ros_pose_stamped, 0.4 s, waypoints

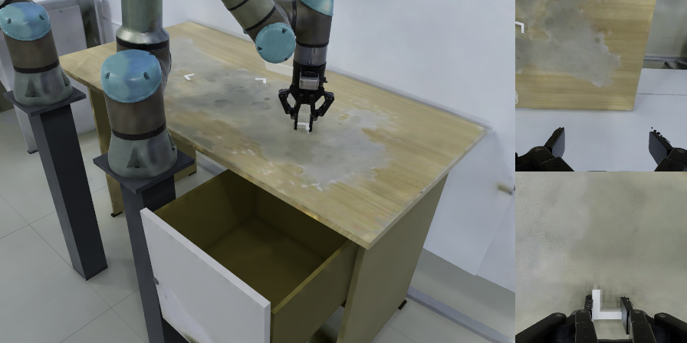R 366 -401 15, 0 0 -100, -62 79 0, 32. L 372 297 423, 49 2 -87, -3 100 0, 88. Camera -457 -972 578, 61 53 -58, 67 -74 3
right_pose: {position: {x: 0.3664, y: -0.4006, z: 0.0146}, orientation: {x: 0.326, y: -0.945, z: -0.001, w: 0.002}}
right_gripper: {position: 0.0318}
left_pose: {position: {x: 0.3725, y: 0.2970, z: 0.4232}, orientation: {x: -0.012, y: 0.967, z: 0.006, w: 0.253}}
left_gripper: {position: 0.0876}

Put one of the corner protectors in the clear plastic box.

right_pose: {position: {x: 0.3757, y: -0.3912, z: 0.0647}, orientation: {x: 0.337, y: -0.942, z: -0.001, w: 0.002}}
right_gripper: {position: 0.0001}
